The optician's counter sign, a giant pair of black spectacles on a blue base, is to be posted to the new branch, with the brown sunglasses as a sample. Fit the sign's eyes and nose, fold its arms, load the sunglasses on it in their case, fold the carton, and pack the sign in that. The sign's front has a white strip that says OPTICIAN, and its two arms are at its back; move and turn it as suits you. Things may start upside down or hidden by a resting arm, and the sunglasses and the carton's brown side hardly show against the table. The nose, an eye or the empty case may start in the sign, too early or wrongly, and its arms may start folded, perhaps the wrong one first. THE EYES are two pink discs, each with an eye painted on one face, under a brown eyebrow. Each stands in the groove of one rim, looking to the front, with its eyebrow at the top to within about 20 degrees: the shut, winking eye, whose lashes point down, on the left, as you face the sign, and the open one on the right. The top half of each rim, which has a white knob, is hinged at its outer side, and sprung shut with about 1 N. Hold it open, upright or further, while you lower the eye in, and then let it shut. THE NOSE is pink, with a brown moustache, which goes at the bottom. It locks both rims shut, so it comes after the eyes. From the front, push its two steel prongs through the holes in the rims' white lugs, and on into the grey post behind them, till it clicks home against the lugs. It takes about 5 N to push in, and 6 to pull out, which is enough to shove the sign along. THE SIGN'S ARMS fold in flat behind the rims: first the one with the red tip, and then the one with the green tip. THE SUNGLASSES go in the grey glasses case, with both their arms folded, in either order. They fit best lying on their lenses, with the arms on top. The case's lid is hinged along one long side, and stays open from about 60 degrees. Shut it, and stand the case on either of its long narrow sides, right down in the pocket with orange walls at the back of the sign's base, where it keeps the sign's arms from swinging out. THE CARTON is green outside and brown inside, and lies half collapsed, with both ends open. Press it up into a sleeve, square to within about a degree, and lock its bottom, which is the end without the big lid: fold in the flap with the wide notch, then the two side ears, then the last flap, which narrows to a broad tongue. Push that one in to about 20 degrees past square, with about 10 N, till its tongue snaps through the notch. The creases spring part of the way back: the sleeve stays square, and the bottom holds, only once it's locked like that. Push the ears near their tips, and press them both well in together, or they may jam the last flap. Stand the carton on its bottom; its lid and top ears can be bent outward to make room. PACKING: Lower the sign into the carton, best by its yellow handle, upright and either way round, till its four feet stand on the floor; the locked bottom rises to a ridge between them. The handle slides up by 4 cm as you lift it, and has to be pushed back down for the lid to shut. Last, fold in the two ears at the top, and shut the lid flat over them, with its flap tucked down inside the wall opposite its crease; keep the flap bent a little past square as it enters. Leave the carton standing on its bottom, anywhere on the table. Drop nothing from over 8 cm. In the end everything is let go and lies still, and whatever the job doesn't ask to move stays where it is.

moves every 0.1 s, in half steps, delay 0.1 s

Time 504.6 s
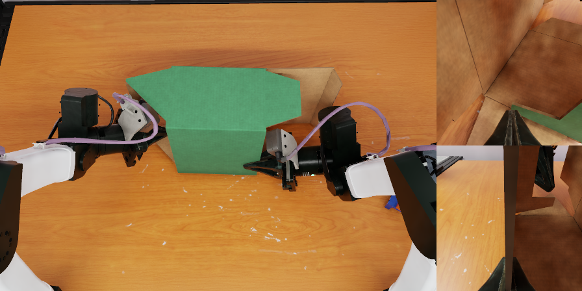C567 R512696320403524504504501600003 L474697340581547534540496409000

R496494494496496505498 L544468513512494492500
R496496494497496503498 L533474515512494492500
R496496494497496503498 L517478516509494495500
R498496495497496503498 L506482516508494497500
